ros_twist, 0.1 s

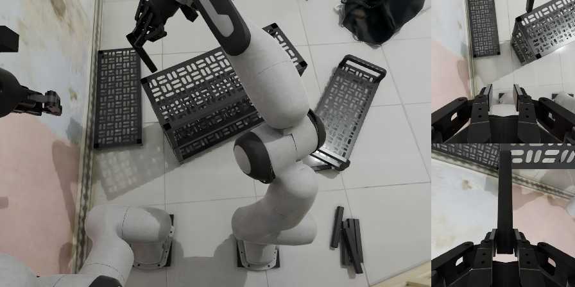R 486 178 591, -36 67 -65, -88 -47 0, 21. L 180 279 747, 28 0 -96, 1 -100 0, 30. Camera -50 -39 1190, 35 0 -94, 1 -100 1

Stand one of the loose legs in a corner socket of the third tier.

right_twist: {linear: {x: -0.015, y: 0.027, z: -0.034}, angular: {x: 0.28, y: 0.16, z: 0.00}}
right_gripper: {position: 0.000}
left_twist: {linear: {x: 0.000, y: 0.000, z: 0.000}, angular: {x: 0.00, y: 0.00, z: 0.00}}
left_gripper: {position: 0.030}
